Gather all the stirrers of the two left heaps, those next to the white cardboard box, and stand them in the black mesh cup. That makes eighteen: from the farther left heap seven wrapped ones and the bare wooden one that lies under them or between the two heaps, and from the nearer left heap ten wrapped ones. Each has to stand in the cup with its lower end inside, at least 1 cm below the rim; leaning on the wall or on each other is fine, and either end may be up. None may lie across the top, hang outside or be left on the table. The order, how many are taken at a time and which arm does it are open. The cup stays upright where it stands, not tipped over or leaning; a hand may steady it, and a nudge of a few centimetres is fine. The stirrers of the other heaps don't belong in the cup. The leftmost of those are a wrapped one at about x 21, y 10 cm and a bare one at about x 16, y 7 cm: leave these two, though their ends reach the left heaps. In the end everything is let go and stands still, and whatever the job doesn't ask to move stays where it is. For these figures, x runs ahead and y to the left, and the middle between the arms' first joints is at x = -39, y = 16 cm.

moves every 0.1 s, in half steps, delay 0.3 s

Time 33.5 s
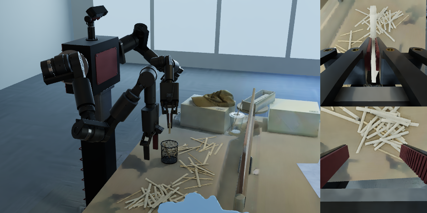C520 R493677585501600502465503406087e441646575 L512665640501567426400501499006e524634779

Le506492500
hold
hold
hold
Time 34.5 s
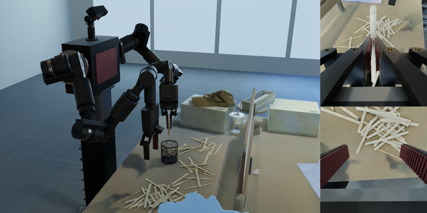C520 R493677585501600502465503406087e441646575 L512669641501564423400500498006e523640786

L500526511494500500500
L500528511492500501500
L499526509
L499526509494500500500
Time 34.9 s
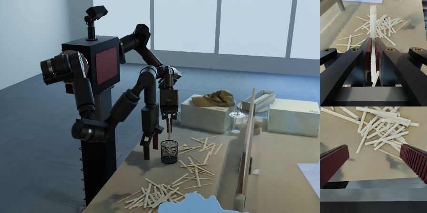C520 R493677585501600502465503406087e441646575 L512672642501559419400500499006e521645792

L499526509491500499500
L501526510494500500500
L500528511
L500528511496500501500
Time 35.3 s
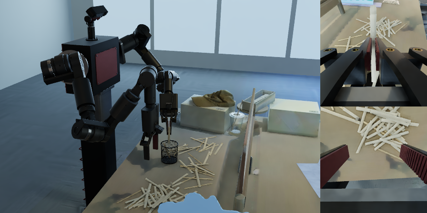C520 R493677585501600502465503406087e441646575 L512678644501554416400500499006e518650797

L500524506
L501528508
L499528509
L498524507
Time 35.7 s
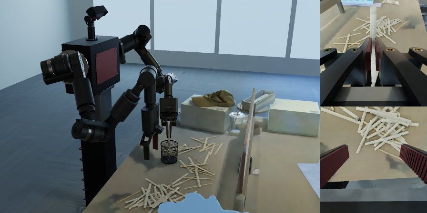C520 R493677585501600502465503406087e441646575 L512683646501552415400500499006e516654802

L501524508
L501526508
L500522506
L499512503500500500515
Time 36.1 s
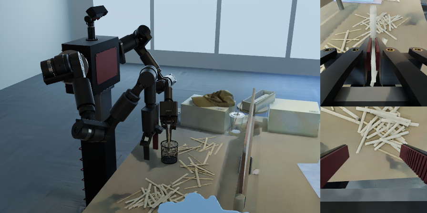C520 R493677585501600502465503406087e441646575 L512687647501552415400500499006e514655805

L498504501500500500515
L498500501500500500511
hold
hold
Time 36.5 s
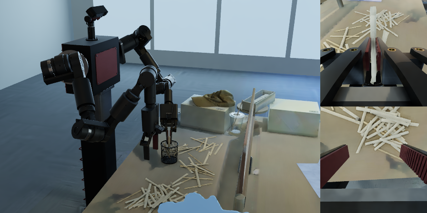C520 R493677585501600502465503406087e441646575 L512690648501552415400500499017e513656806

hold
hold
L501482508501492504500
L501464515505484509500
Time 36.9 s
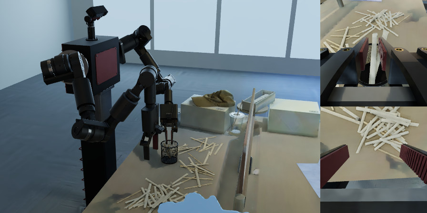C520 R493677585501600502465503406087e441646575 L512691648501552415400500499018e513657806

L505450521507478513508
L513440530507472514508
L525444536508470516506
L535452541508472516500
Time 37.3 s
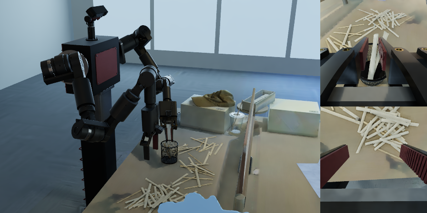C520 R493677585501600502465503406087e441646575 L513685652507556417401494488020e511658805

L543454544507472514500
L545456544510470516500
L545458544510470516500e528472471
L542454542507472514500e533468474
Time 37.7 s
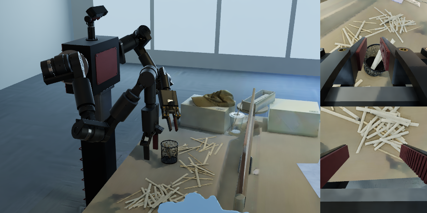C520 R493677585501600502465503406087e441646575 L519677659516562423407484468024e510658801

L538462535506478511500
L528472526505482509500
L514486514504492505500
L503494501e511492500
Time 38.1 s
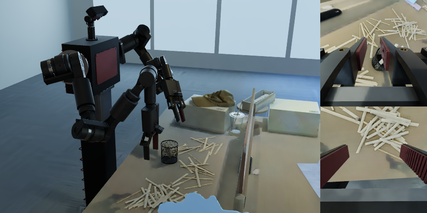C520 R493677585501600502465503406087e441646575 L529667669526569433420476445024e514653795

hold
hold
hold
hold
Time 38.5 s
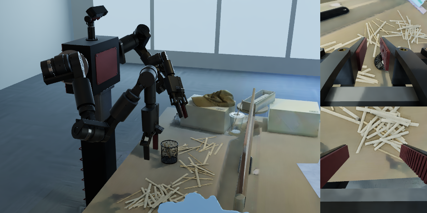C520 R493677585501600502465503406087e441646575 L531665671526571435422475442024e515651793

L499506498501498502500e500500500
L499524496505494507500e502496493
L497548492509490514500e505488483
L499568490514486521500e507482476
L501584491519480525500e508476468
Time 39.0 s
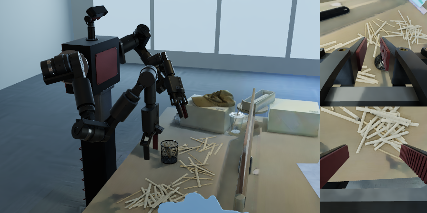C520 R493677585501600502465503406087e441646575 L531667671526572436424474440024e516650792

L506592498523472528500e509470461
L508596506524466527500e509466459
L514596514525460529500e508462457
L519592523525454529500e507458455
